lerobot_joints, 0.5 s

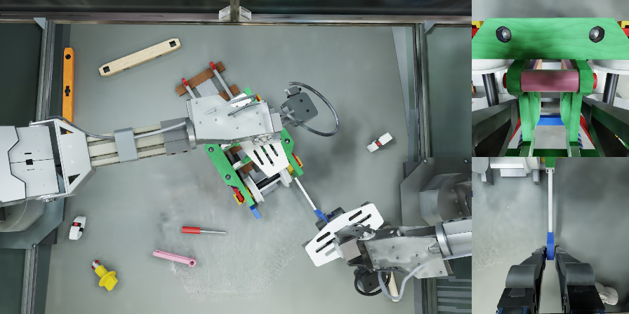R joints 15 -6 44 -12 50 -98, -36 -191 55, 14 8 -99, 53 -85 1, 9. L joints 14 35 -28 0 82 -20, 112 -32 102, 0 0 -100, -85 -53 0, 53. Camera -4 0 845, 13 -1 -99, 1 -100 1
{"right_j1.pos": 15.1, "right_j2.pos": -6.2, "right_j3.pos": 43.8, "right_j4.pos": -12.1, "right_j5.pos": 50.0, "right_j6.pos": -98.1, "right_grip.pos": 13, "left_j1.pos": 13.6, "left_j2.pos": 35.2, "left_j3.pos": -28.0, "left_j4.pos": -0.5, "left_j5.pos": 82.4, "left_j6.pos": -19.9, "left_grip.pos": 79}

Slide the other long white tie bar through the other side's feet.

{"right_j1.pos": 12.7, "right_j2.pos": -5.9, "right_j3.pos": 43.3, "right_j4.pos": -11.8, "right_j5.pos": 49.6, "right_j6.pos": -100.7, "right_grip.pos": 10, "left_j1.pos": 13.6, "left_j2.pos": 35.2, "left_j3.pos": -28.0, "left_j4.pos": -0.5, "left_j5.pos": 82.4, "left_j6.pos": -19.9, "left_grip.pos": 69}
